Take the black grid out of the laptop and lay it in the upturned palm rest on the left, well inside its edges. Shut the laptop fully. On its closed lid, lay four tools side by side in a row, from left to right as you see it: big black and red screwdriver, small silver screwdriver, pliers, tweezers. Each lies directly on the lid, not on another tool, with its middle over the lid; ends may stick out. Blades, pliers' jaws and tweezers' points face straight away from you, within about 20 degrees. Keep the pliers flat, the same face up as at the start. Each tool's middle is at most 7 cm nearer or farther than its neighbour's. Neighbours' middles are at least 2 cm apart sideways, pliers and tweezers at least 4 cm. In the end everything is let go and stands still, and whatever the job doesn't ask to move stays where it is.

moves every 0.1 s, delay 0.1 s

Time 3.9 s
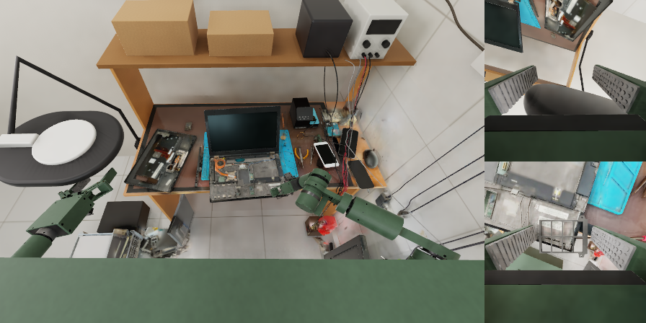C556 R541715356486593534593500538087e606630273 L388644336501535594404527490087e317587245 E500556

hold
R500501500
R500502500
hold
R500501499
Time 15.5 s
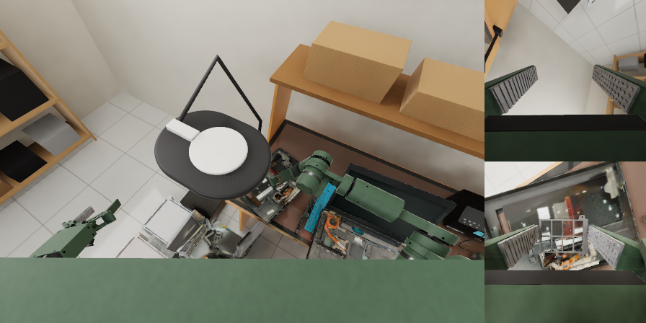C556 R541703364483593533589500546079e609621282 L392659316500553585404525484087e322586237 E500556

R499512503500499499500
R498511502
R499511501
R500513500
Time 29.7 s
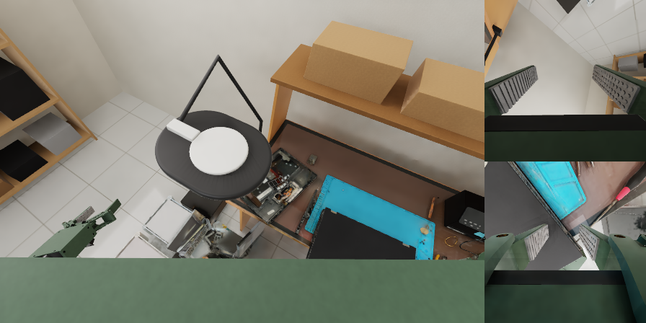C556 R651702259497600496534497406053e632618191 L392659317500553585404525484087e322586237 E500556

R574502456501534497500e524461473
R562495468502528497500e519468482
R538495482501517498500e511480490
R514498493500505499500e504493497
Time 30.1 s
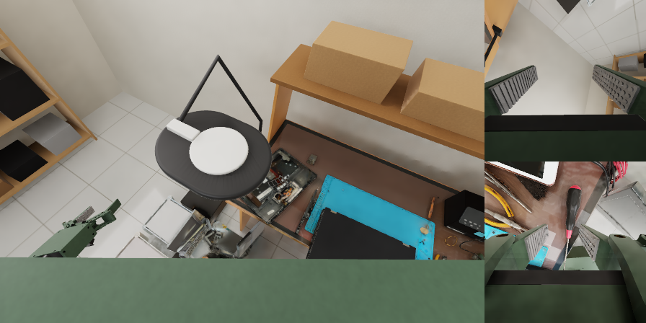C556 R679703243499600499487499401053e641604180 L392659317500553585404525484087e322586237 E500556

R503499498
hold
hold
hold
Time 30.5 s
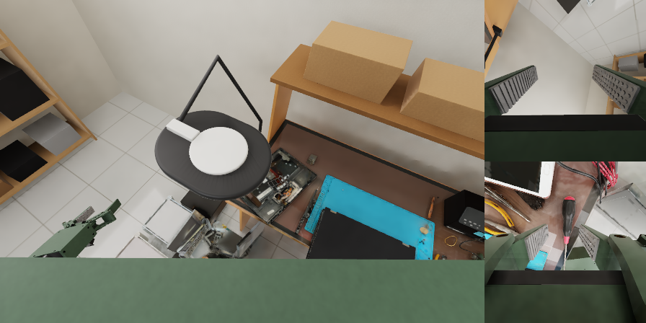C556 R681702242500600499485499401053e642602179 L392659317500553585404525484087e322586237 E500556

R499505498500502500488
R499511495500503500488
R499512494501503500491
R499509496
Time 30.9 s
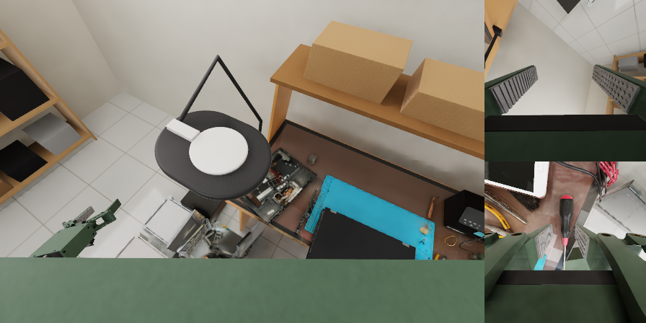C556 R681705240500600500482500402039e641603179 L392659317500553585404525484087e322586237 E500556

R499509498
R500512500
R500513500
R500510500
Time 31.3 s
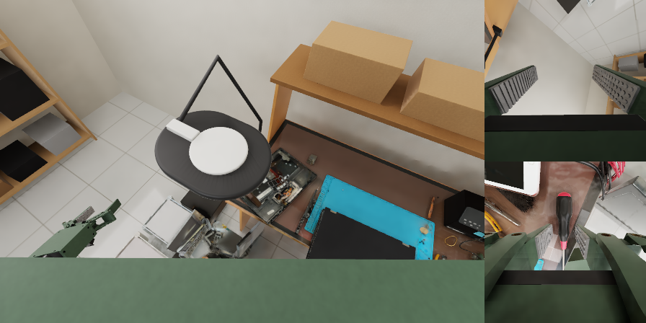C556 R681710240500600500481500402039e639605179 L392659317500553585404525484087e322586237 E500556

R500506500
R500504500
R500502500500501500473
R500500500500501500473
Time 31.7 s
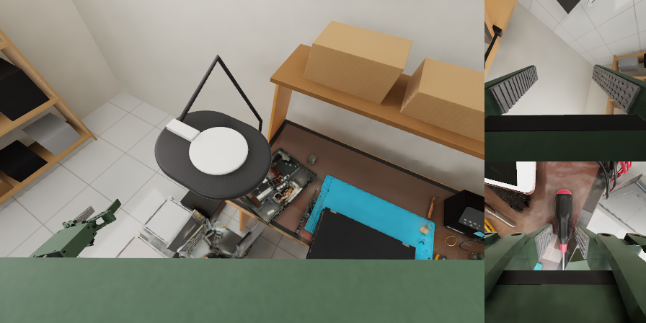C556 R681713240500600500481500402034e639606180 L392659317500553585404525484087e322586237 E500556

R500500500500500500482
R500500500500500500489
R500500500500500500490
R500500500500500500489
R499500494
R499499488
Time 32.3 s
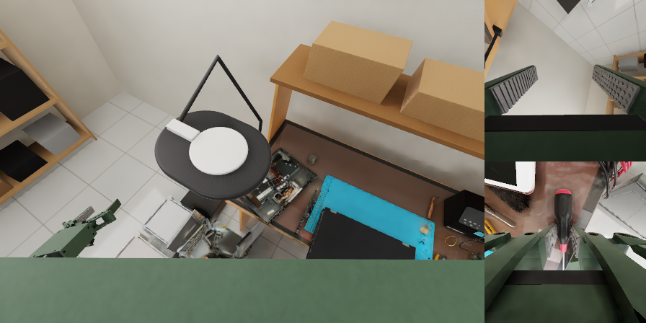C556 R681713239500600500481500402024e639606180 L392659316500553585404525484087e322586237 E500556

R499499486
R499500486
R499500486
R499499486
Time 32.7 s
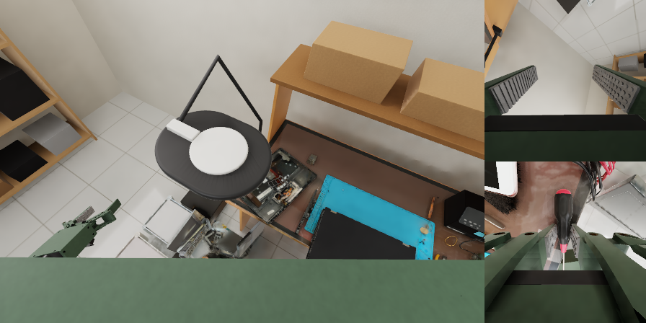C556 R681713233500600500481500402024e636604176 L392659317500553585404525484087e322586237 E500556

R500500492
R500493498
R500486500
R500474500
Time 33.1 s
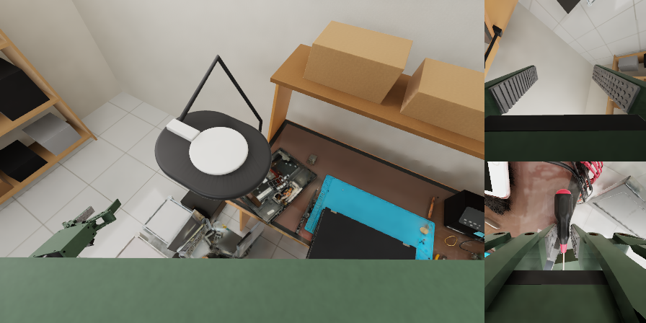C556 R680711231500600500481500402024e635601174 L392659317500553585404525484087e322586237 E500556

R500463500
R489459508500505500490
R477458517500509500490
R468464523500513499490
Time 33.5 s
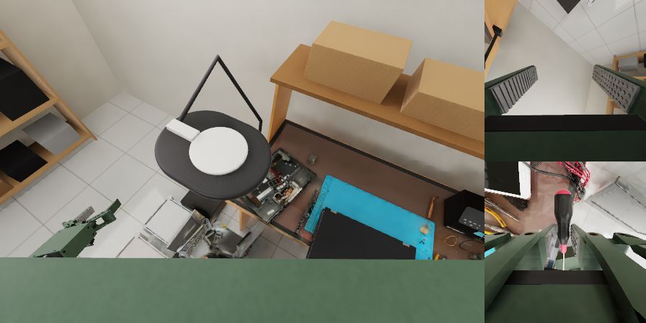C556 R677694233499600500475500403024e636597171 L392659317500553585404525484087e322586237 E500556

R463470526500517499490
R461471528500518500490
R461471529500518500490
R462471529501517500490
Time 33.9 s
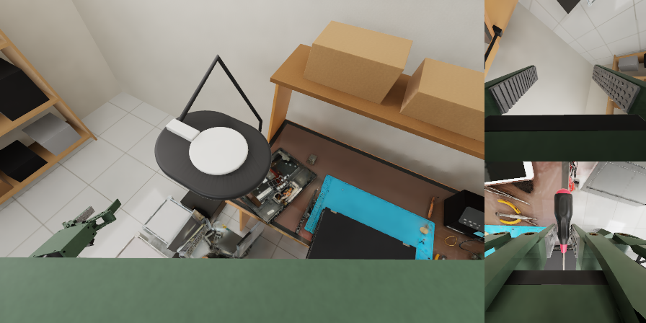C556 R660680244500600499449499414023e636602175 L392659317500553585404525484087e322586237 E500556

R462471529501518500490
R462471530501518500490
R462471530501517500490
R480484518501533500490
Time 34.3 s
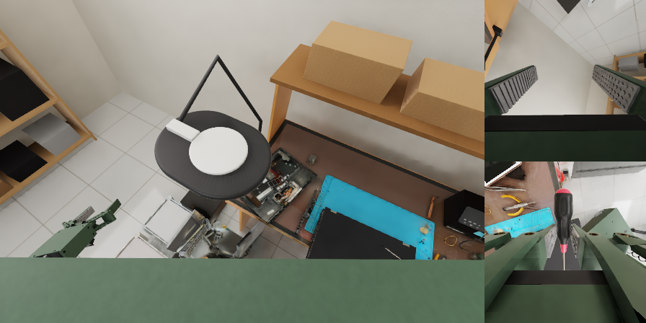C556 R643667256500600499426499433023e641612188 L392659317500553585404525484087e322586237 E500556

R497496507501548499490
R499500502501551500490
R499500502501551500490
R498500501500527500490
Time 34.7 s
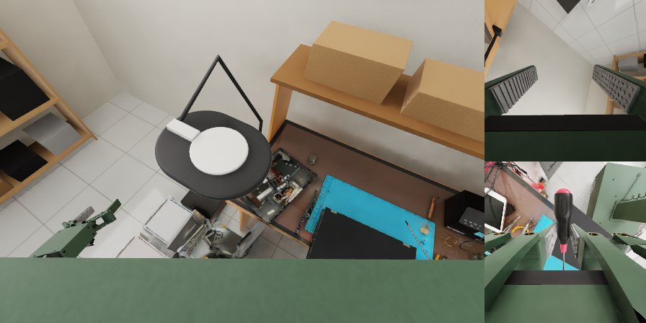C556 R640665259500600500400500500023e637622200 L392659317500553585404525484087e322586237 E500556

R498500502501503501490
hold
hold
hold
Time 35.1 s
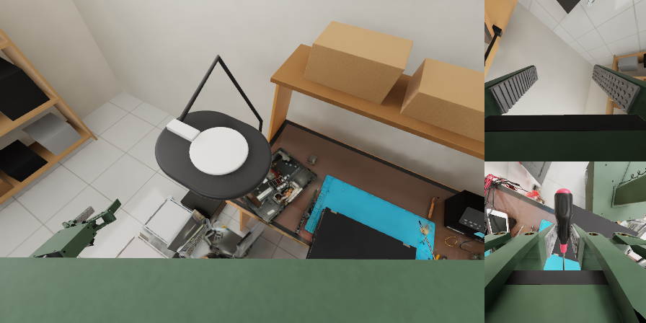C556 R640665259500600500401499513023e633625202 L392659316500553585404525484087e322586237 E500556

hold
R496505503499502500490e497502502
R486519512499507502490e488508507
R471535522498512503490e475514511
R456545529497515503490e466517516
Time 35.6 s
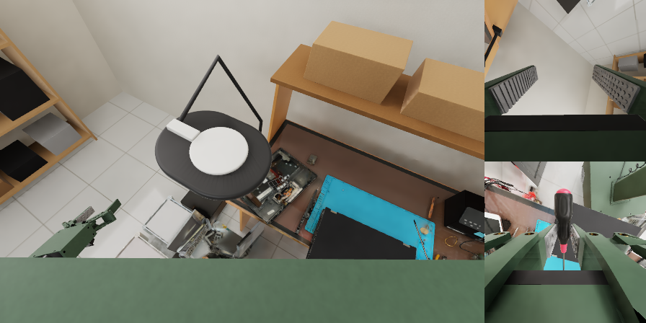C556 R635671263498600499402498522023e629627204 L392659317500553585404525484087e322586237 E500556

R445549536498515501490e460517519
R438546540500512499490e456515521
R434537541502509498490e456511521
R437526539504506497490e460508520
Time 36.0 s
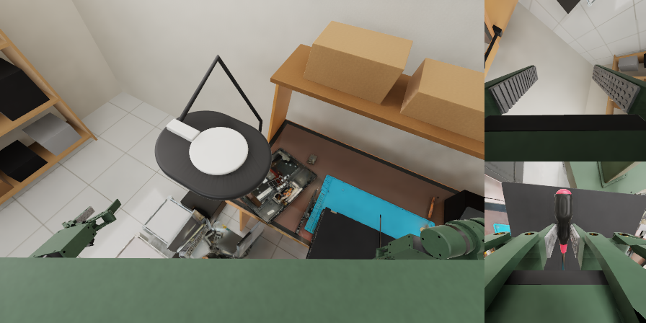C556 R611692280498600499409499542024e613634212 L392659316500553585404525484087e322586237 E500556

R449515533505503497490e468504516
R468507519503501498490e481502510
R489502506e494500504
R499500501
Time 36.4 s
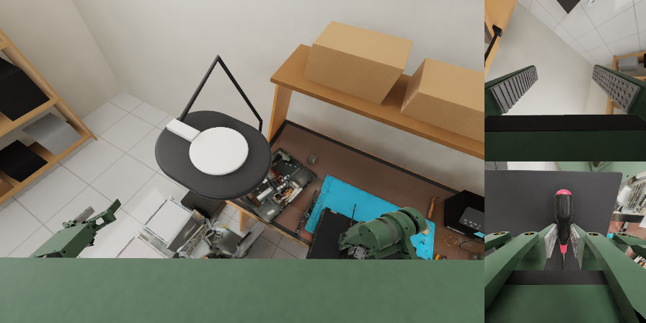C556 R593698291502600504411500546024e601636218 L392659316500553585404525484087e322586237 E500556

hold
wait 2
R499505501
R498511502
R499510501
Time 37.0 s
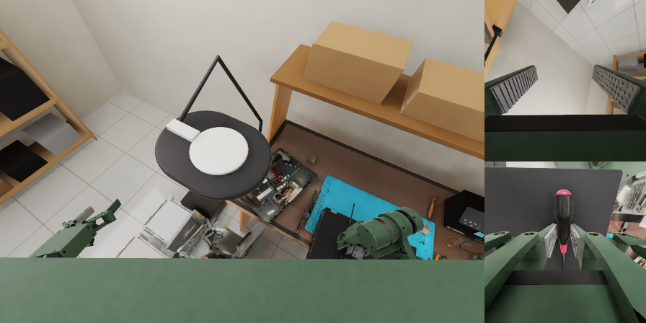C556 R593699292502600504411500546024e601636218 L392659316500553585404525484087e322586237 E500556

R500506500
R500504499
R500502499500501501518
R500500500500501501518
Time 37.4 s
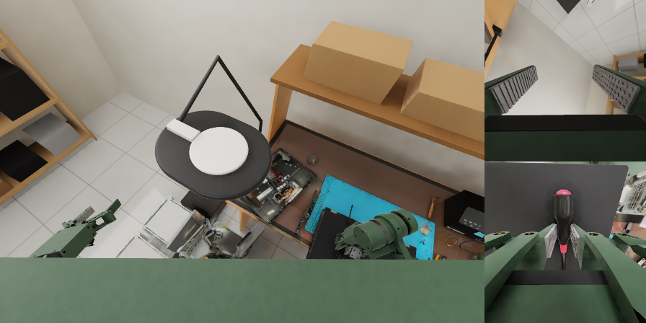C556 R592702292502600504411500546024e601636217 L392659316500553585404525484087e322586237 E500556

R501500500500500500515
R500500500500500500505
hold
hold
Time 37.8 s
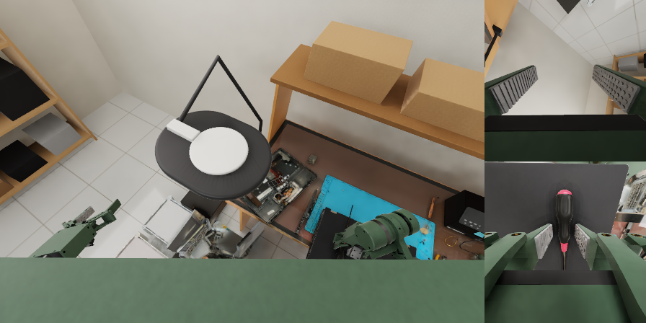C556 R592702292501600504412499547039e601636218 L392659316500553585404525484087e322586237 E500556

hold
R500484500
R500468500
R517465500500495500516
R534466498500490500516
R543468498501486499511
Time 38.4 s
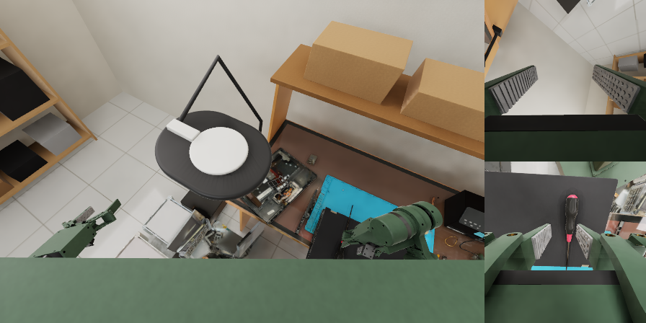C556 R598689290501600503409500541048e603637222 L392659316500553585404525484087e322586237 E500556

R547470498501483499500
R527484499500491499500
R506497501
hold
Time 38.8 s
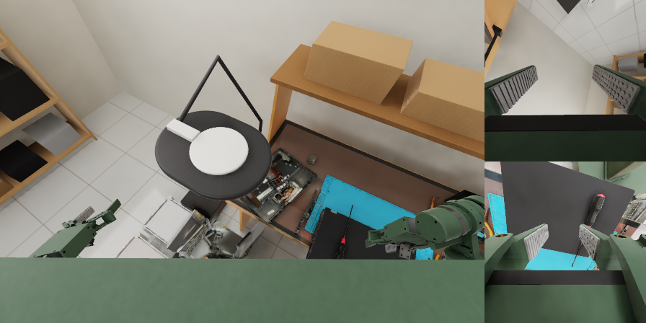C556 R612680290501600504403500525054e614636227 L392659316500553585404525484087e322586237 E500556

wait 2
R506503501e503499499
R521512501498501499500e511498498
R541522500495502498500e521496498
R559529498494504498500e529494497
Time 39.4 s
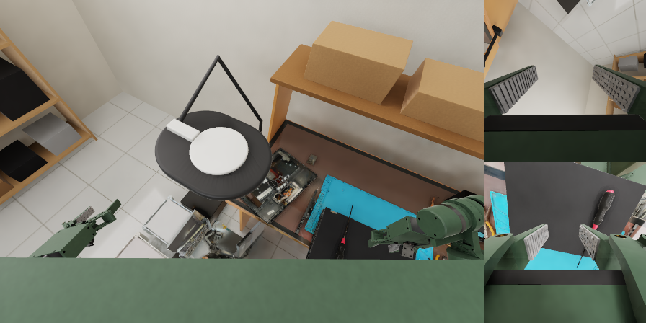C556 R619684290502600501404502526054e618636226 L392659316500553585404525484087e322586237 E500556

R574532495495507498500e533491495
R584531491496509499500e536489494
R589526488497511501500e537486495
R588519486500512502500e535485495
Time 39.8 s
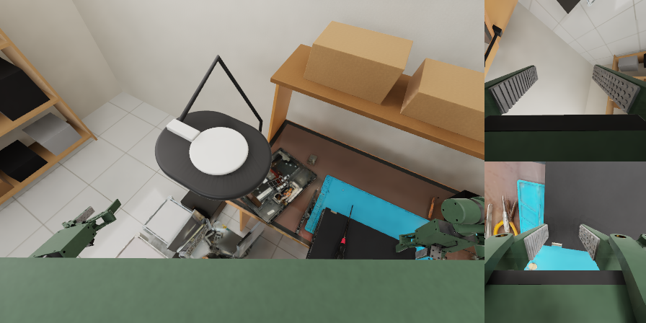C556 R652698288503600494407505537054e632632223 L392659317500553585404525484087e322586237 E500556

R581512486503512501500e530485493
R569507487504511501500e525486494
R551503489504509501500e519488496
R530500493503506500500e510493497
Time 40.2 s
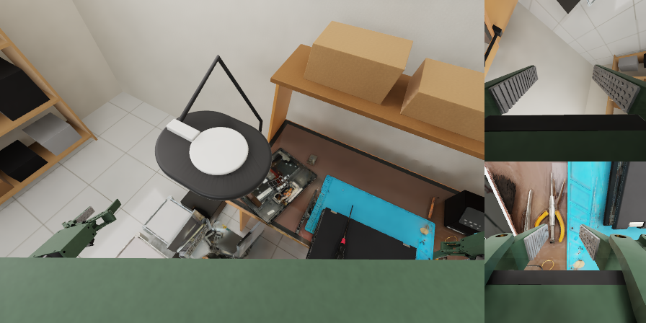C556 R685703282500600499415501552054e644626221 L392659317500553585404525484087e322586237 E500556

R511499497e504497499
hold
hold
hold
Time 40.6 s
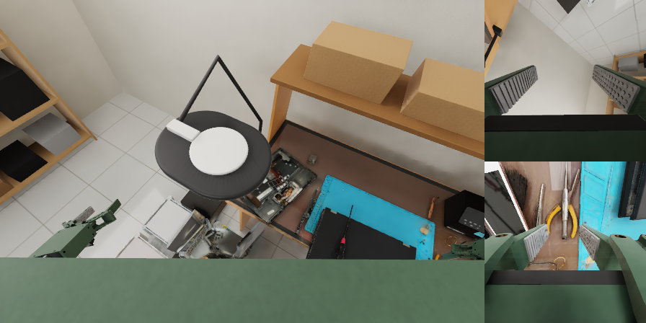C556 R690703281500600500417500555054e646624221 L392659317500553585404525484087e322586237 E500556

hold
R500506501500500500462
R501512503500501500462
R501513503500501501474
R500512502500501501494
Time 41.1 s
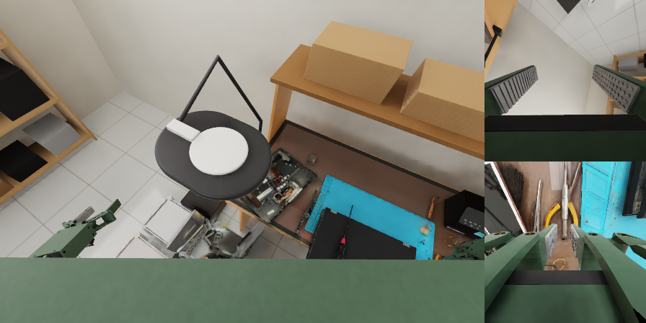C556 R690707282500600500417499556016e646625221 L392659317500553585404525484087e322586237 E500556

R500512501500501500506
R500513500
R499508500
R499504500
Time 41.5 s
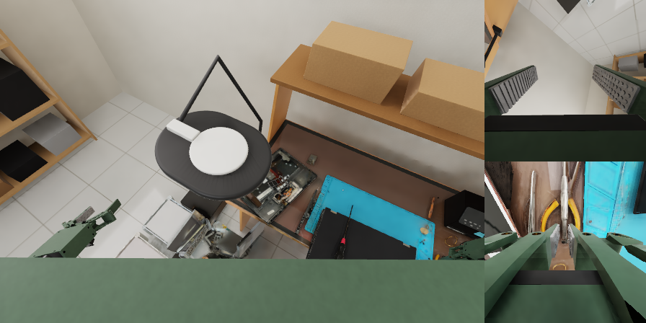C556 R690712282499600501418499557014e645625222 L392659317500553585404525484087e322586237 E500556

R500503500
R500502500500499500492
R500500500500499500492
hold
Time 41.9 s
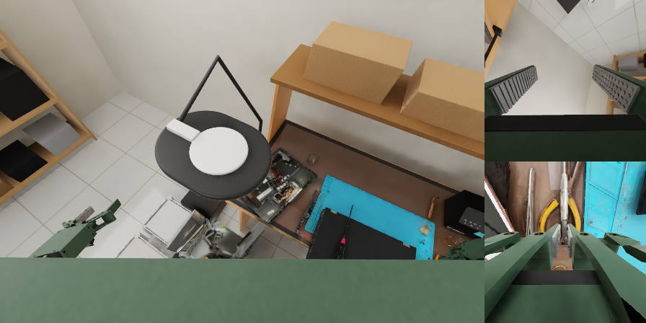C556 R690713282499600501418499557008e645626223 L392659317500553585404525484087e322586237 E500556

hold
hold
hold
R500493500
R500485500
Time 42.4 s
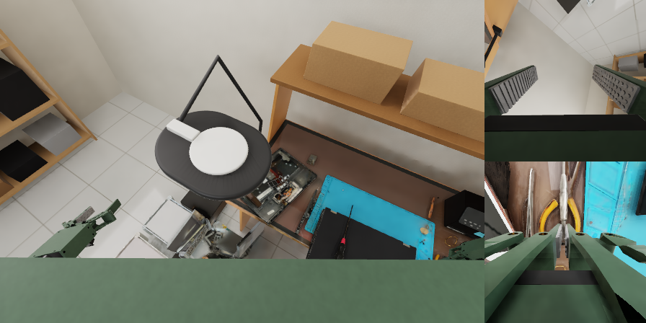C556 R690712282499600500417499556005e645625222 L392659317500553585404525484087e322586237 E500556

R494468501500496500500
R488453501500491500500
R475459501500486500500
R463467502500482500500
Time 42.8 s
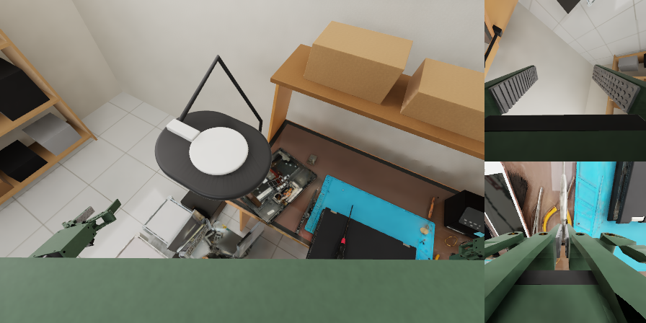C556 R685697282499600500412499548005e648623220 L392659317500553585404525484087e322586237 E500556

R477483501500466500500
R496497501501450500500
R502500498500448499500
R501500498499449499500
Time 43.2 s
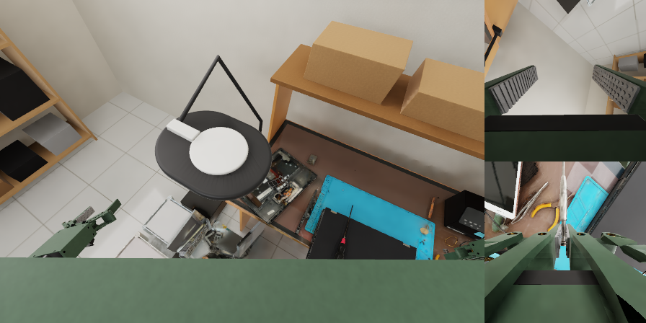C556 R677691283499600500401499488007e652618215 L392659317500553585404525484087e322586237 E500556

R501500498499449500500
R502499498500449500500
R501499499500473500500
R501500499500496499500
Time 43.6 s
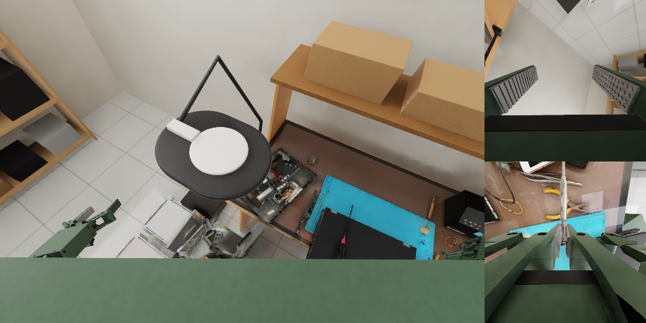C556 R677691283499600500435499424007e659610211 L392659317500553585404525484087e322586237 E500556

hold
hold
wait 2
R497501501499498500500e500500502
R488503503499490499500e500502504
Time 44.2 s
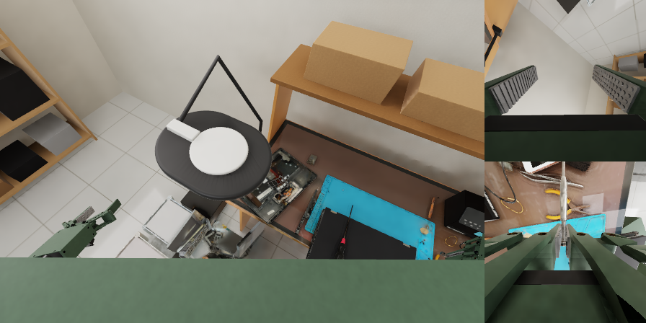C556 R677691283500600499437499422007e660609211 L392659317500553585404525484087e322586237 E500556

R477505507499480499500e498503505
R465508509498473498500e498505509
R456509511498466498500e497506511
R447510510497461498500e496507513
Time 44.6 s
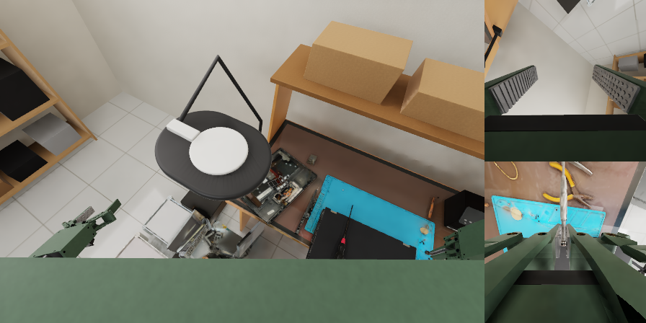C556 R665694286503600497468498405007e659611214 L392659317500553585404525484087e322586237 E500556

R440509509498458498500e495507514
R435507506499456500500e494508513
R434505502500456501500e494508513
R434503499500457501500e494507513
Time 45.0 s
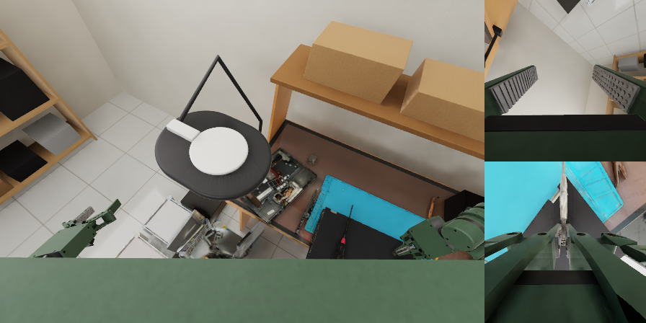C556 R637698289506600498534496406007e657614220 L392659317500553585404525484087e322586237 E500556

R437502495500460501500e493507514
R444500492501465502500e494506511
R454498491501472502500e495505508
R466498492501479502500e496504506
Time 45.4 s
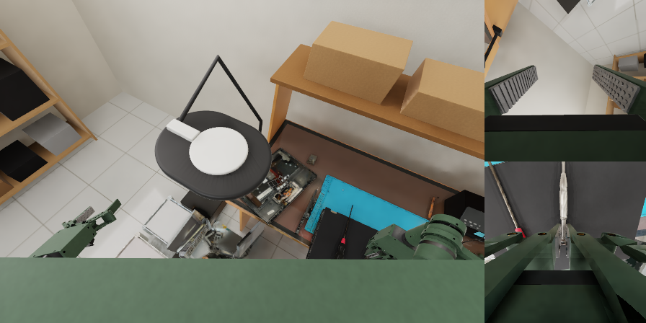C556 R611698286504600502580498441007e654617225 L392659317500553585404525484087e322586237 E500556

R481499495501488501500e498502503
R494499498500496500500e499501502
hold
hold
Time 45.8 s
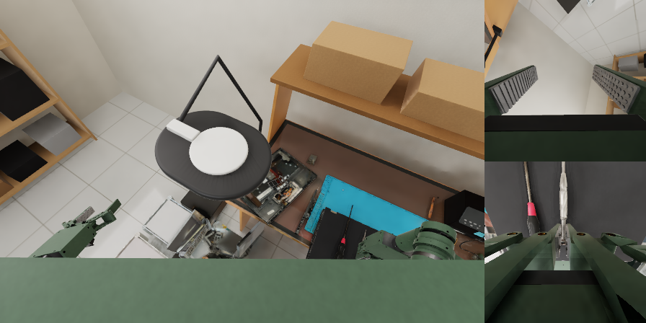C556 R604698284503600503589499454007e653618226 L392659317500553585404525484087e322586237 E500556

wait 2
R499506500
R499512500
R499510499
R500506499
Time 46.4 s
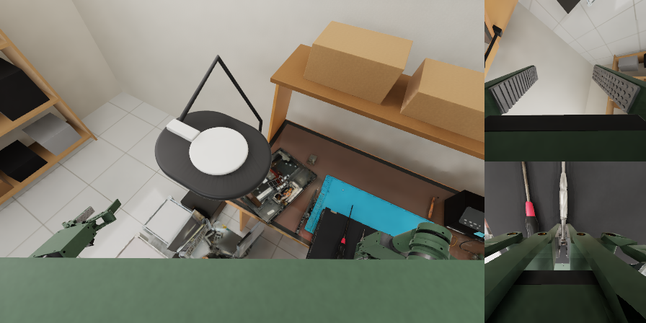C556 R604701284502600503589499454007e653618226 L392659317500553585404525484087e322586237 E500556

R500504499
R500502500500500500514
R500500500500501501514
R500499500500500500511
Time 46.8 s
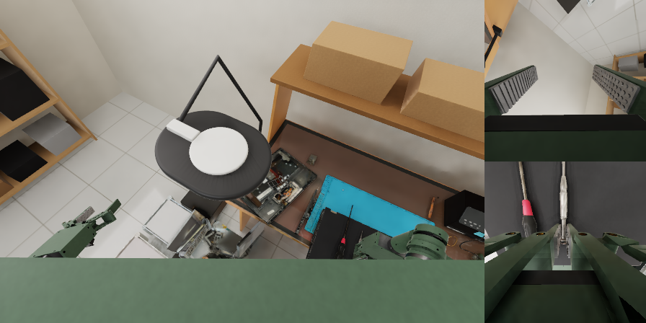C556 R604702284502600503589500454013e652618226 L392659317500553585404525484087e322586237 E500556

hold
hold
hold
hold
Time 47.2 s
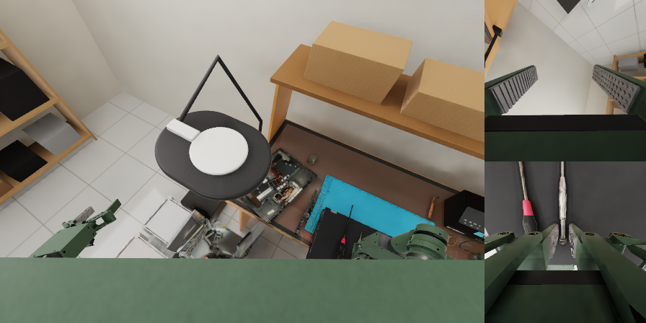C556 R604702284502600503589499454019e653618226 L392659317500553585404525484087e322586237 E500556

R500489500
R500478500
R517472499500505501540
R535468498501510501540
R523481499501530500530
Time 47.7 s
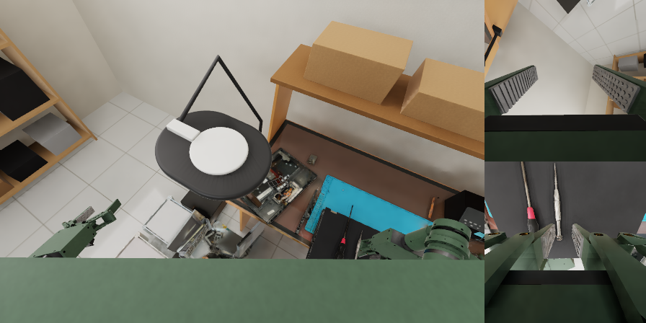C556 R609692284501600503586500449039e654617225 L392659317500553585404525484087e322586237 E500556

R505496499501549501511
R497500500501551503500
R498501499501551503500
R498500500501551502500
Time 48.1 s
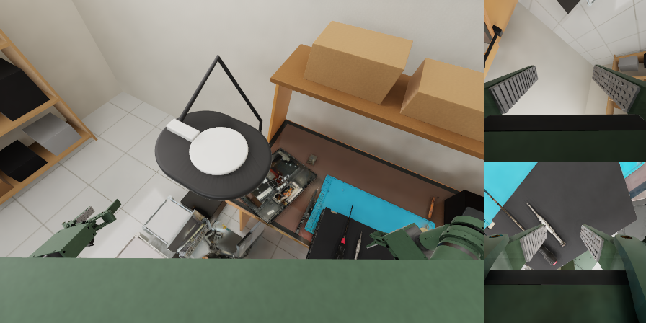C556 R613689284502600504530503405059e648621218 L392659316500553585404525484087e322586237 E500556

R498500499501551502500
R498500500501528502500
R498500499500504501500
R500500500
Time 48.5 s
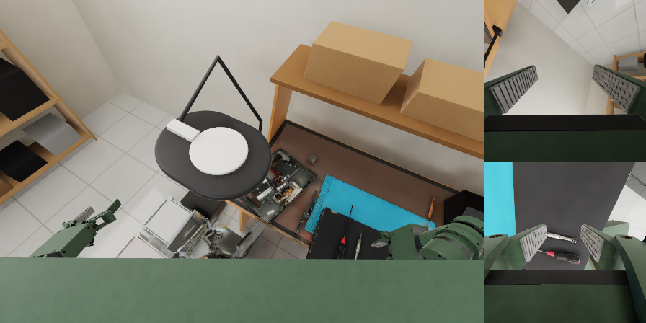C556 R613689284502600504476504403059e637627215 L392659316500553585404525484087e322586237 E500556

hold
R507503500499504500500e502499500
R528512501498516499500e507496498
R555520501497531498500e513493496
R576523498496543498500e518490496
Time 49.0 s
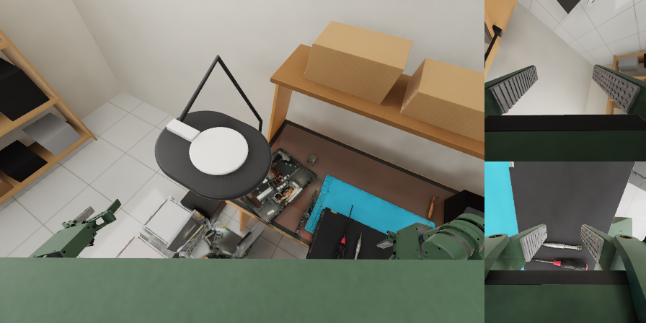C556 R622693284503600501457502410059e639626214 L392659316500553585404525484087e322586237 E500556

R589522495497551498500e520488496
R594517491500555499500e520487494
R589511488502555500500e519486493
R577505488503549501500e516488496
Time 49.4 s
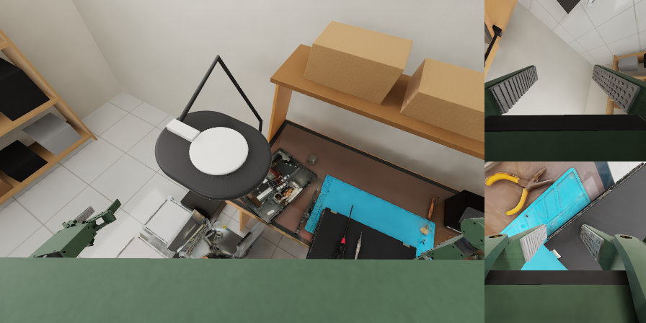C556 R661702282502600496405501469059e647621211 L392659317500553585404525484087e322586237 E500556

R559501490504538502500e512491497
R535500494503522501500e507494498
R512499497501507500500e503498500
hold
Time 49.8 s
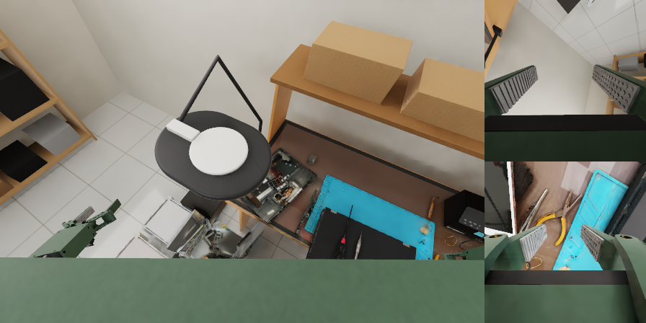C556 R682703278500600500401500516059e651617210 L392659317500553585404525484087e322586237 E500556

hold
hold
hold
R500506501500501500465
R500512501499501500465
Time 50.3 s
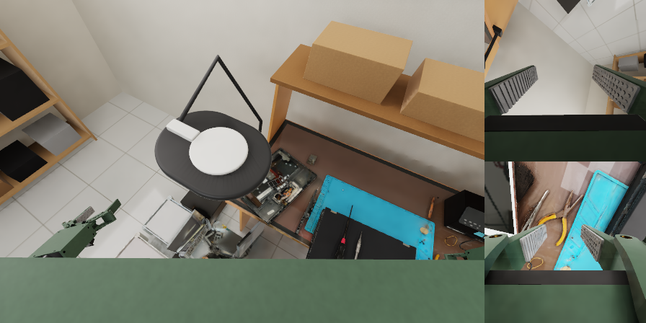C556 R682703278500600501401500517054e651617210 L392659317500553585404525484087e322586237 E500556

R499513500499501500476
R499513501
R499509501500500500506
R500509500
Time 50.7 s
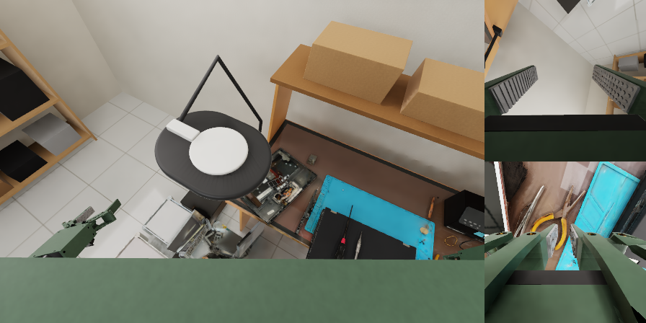C556 R682709279500600500402500518022e650619211 L392659317500553585404525484087e322586237 E500556

R500512500
R499508500
R500504500
R500503500
